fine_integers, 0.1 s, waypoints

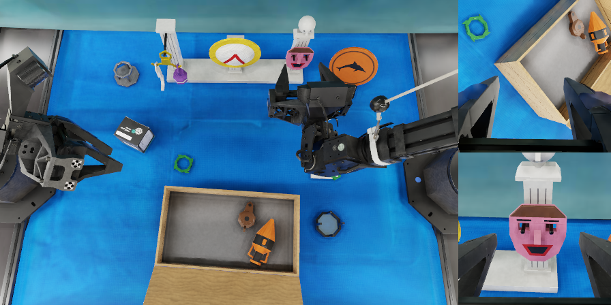R 207 -140 111, 99 5 -16, 5 -100 -1, 66. L -10 187 213, 5 -73 -68, -59 -57 57, 51. Camera -137 -2 687, 28 1 -96, 2 -100 -1
20743,-13994,11095,-23694,-511,-20066,6635,-958,18726,21294,22429,-7115,3770,5108

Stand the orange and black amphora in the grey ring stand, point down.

17079,-15341,12751,-22991,-3974,-17107,6668,-2853,14868,21835,22044,-13008,4942,5024
